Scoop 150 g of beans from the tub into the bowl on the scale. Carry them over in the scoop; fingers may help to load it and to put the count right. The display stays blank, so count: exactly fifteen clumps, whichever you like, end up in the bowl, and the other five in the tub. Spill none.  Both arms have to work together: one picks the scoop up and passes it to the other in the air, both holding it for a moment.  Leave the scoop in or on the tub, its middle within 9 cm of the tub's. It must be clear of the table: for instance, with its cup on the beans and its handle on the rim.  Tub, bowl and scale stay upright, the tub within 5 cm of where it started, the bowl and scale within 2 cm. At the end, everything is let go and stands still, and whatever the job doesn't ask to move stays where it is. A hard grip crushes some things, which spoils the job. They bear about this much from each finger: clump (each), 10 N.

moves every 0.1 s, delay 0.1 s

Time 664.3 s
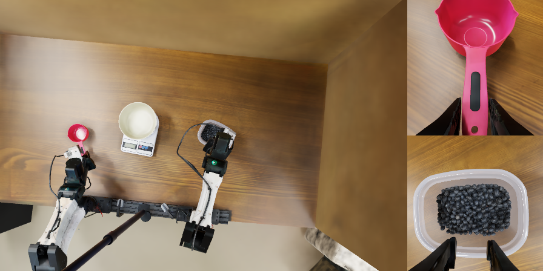C586 R515804262506592539584516448027 L364825254479575562595502531020

L500502498500500500481
L500502498499500500481
L500501499499500500481
L500494499503500500490
L500486499507500500490
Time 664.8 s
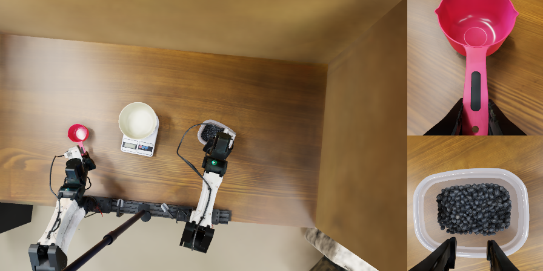C586 R515804262506592539584516448027 L364825253479575563595502531020

L500476500506500500490
L500471502503500500490
L500468506
L501461513505500500490
L501464512504500500490
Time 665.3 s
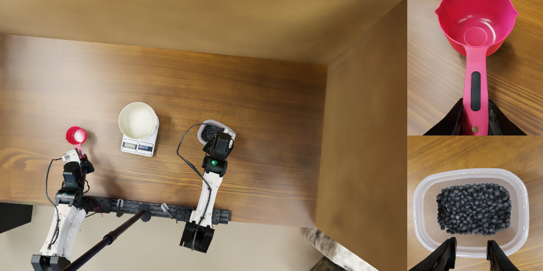C586 R515804262506592539584516448027 L364820251478575563595502531020

L501468511503500500490
L501472510
L501475509502500500490
L500476508
L500476509
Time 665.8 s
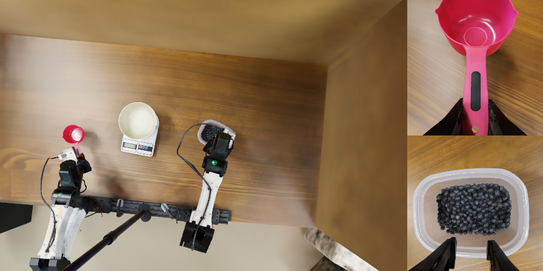C586 R515804262506592539584516448027 L364814251478576561595502531020

L501476509503500500490
L501479508
L501482508
L501484508503500500490
L501485507503500500490
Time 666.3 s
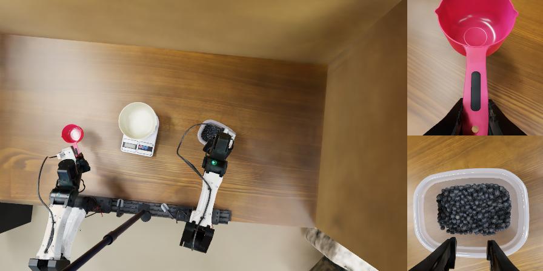C586 R515804262506592539584516448027 L364812251478576561595503531020

L501484508503500500490
L501484508504500500490
L500487506503500500490
L500494503
L500497501
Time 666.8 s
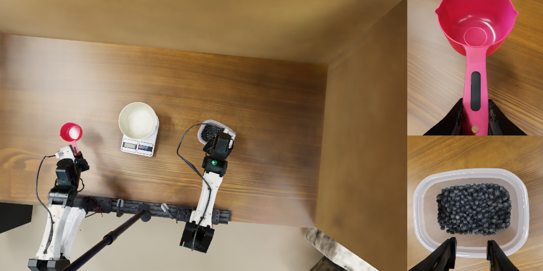C586 R515804262506592539584516448027 L364808253478575563595502531020

hold
hold
hold
R497508506497499501488 L500484502500499500490
R494517512494498502488 L501470503
R493522517492497502494 L501460506502498499490
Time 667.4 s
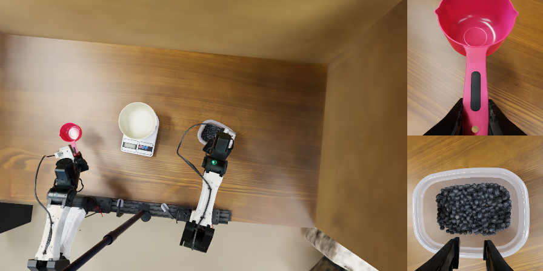C586 R515807262505594535584515448016 L364804253478576561595503530020

R493519523492496502500 L503458505502498499490
R493514527494496502500 L505459503
R493514525494496503500 L506461503
R492517522493496503500 L517469504502505499490
R492519521492496503500 L529477504502511499490
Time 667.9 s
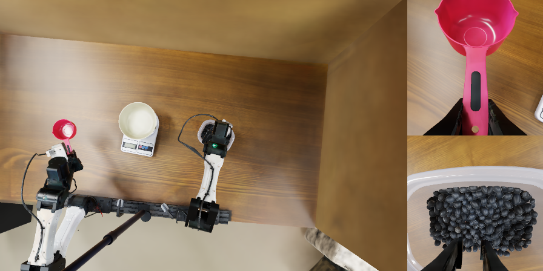C586 R512817269500597523586512450015 L367786254480575562596502529020

R493515519494497502500 L528487503501511499490
R495507514498498501500 L531493502500513499490
R497499509 L535498500500515500490
R498495508 L530500500500513500490
R498495508 L531500501500513499490
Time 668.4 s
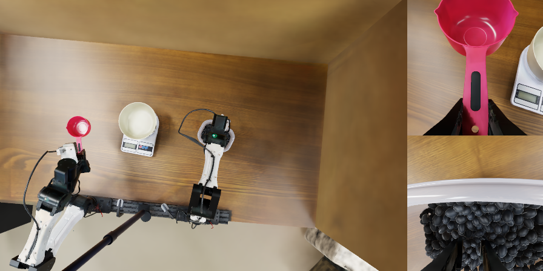C586 R511822271498599517586510451015 L382783255494575565600502506020

R498496508 L535498502500515499490
R498495508 L533497503500514499490
R498496507 L536498504500514499490
R499499504 L540498505501516499490
L541498505501516499490
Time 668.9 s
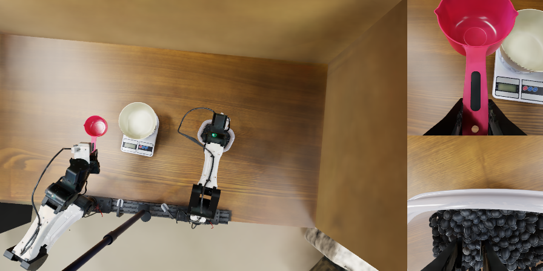C586 R511820274498598519587511452015 L396782256507576565599502487020

R499506500498499501500 L542500505500516499490
R499508500497499501500 L543500505500516499490
R499509501497500501500 L544500504500515499490
R500509501497500501500 L544501504499513499490
R500509502 L545501504499511499490
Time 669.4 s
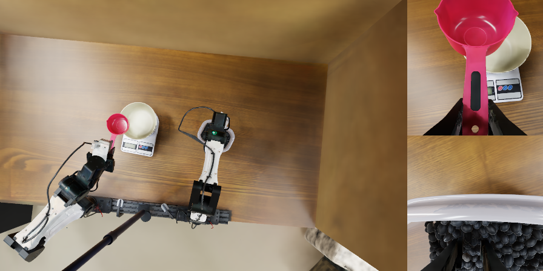C586 R510824274497599515587510451015 L414783258519576562595503468020

R500509502498499500500 L544501505499510499490
R500507501 L543503504499507499490
R500507501 L543504505500505498490
R499507500498500500500 L542504505500503498490
R499507500498500500511 L540506504500501499490
